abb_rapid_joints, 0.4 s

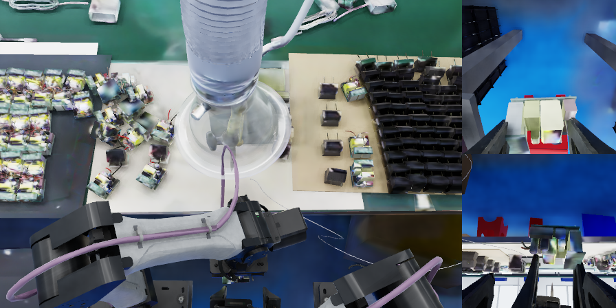R joints 113 103 62 -70 38 -58, 7 19 81, 68 -2 -73, 2 100 -1, 68. L joints -71 83 47 -59 1 -74, 62 38 58, -4 7 -100, 5 -100 -7, 42. Camera -86 44 909, 41 0 -91, 1 -100 0
T_ROB_R: MoveAbsJ [113.0,102.9,61.6,-70.2,38.3,-58.3], vmax, fine, tool0;
T_ROB_R: g_MoveTo 67.9;
T_ROB_L: MoveAbsJ [-71.4,82.9,47.0,-58.7,0.9,-74.0], vmax, fine, tool0;
T_ROB_L: g_MoveTo 42.1;

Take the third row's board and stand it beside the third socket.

T_ROB_R: MoveAbsJ [113.3,102.5,61.9,-70.7,39.0,-58.9], vmax, fine, tool0;
T_ROB_L: MoveAbsJ [-72.0,81.9,48.3,-57.6,0.1,-72.3], vmax, fine, tool0;
T_ROB_L: g_MoveTo 31.0;
